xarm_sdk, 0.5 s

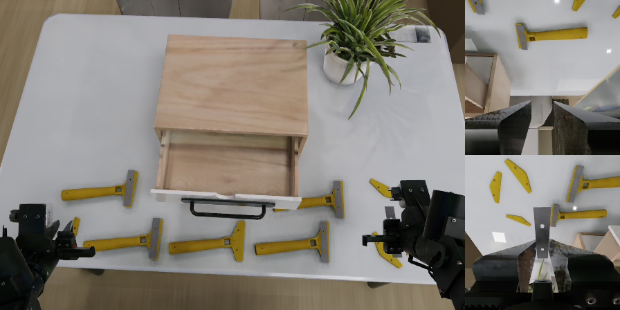R 311 -323 234, 38 -1 -92, -1 100 -2, 17. L 312 319 235, 74 0 -67, 1 100 1, 24. Camera 154 -14 969, 39 1 -92, 1 -100 -1
right.set_servo_cartesian([311.0, -323.1, 233.9, -178.9, 22.6, -179.0])
right.set_gripper_position(169)
left.set_servo_cartesian([312.5, 318.5, 234.7, 179.1, 48.1, 179.0])
left.set_gripper_position(245)

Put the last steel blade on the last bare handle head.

right.set_servo_cartesian([311.7, -320.3, 233.9, -179.9, 22.9, -179.0])
right.set_gripper_position(13)
left.set_servo_cartesian([312.6, 318.5, 234.9, 179.1, 48.1, 179.0])
left.set_gripper_position(238)
